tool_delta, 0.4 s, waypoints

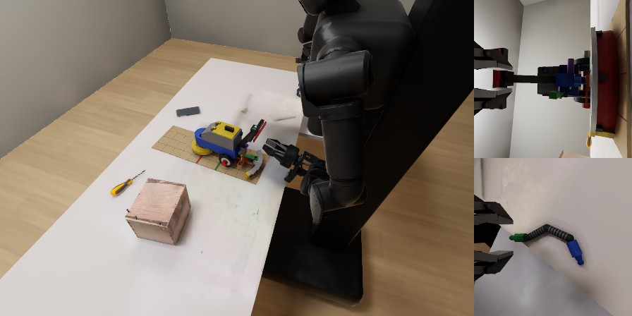R 415 775 1301, 7 97 -25, 97 -1 23, 44. L 128 683 715, -87 -24 44, -45 0 -89, 29. Camera 851, 0 73 68, 100 0 0

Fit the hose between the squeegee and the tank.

R502501559500500500501 L500500500500500500499
